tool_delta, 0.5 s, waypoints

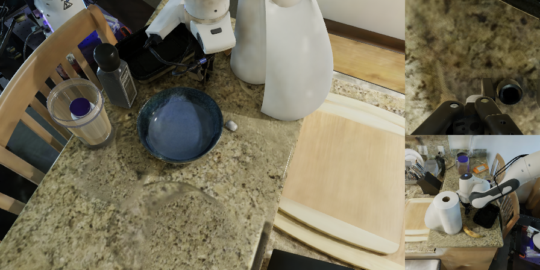R 10 622 483, 1 100 1, 46 -1 89, 42. Camera 641, 0 90 44, 100 0 0

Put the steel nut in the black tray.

R496499505501501500458
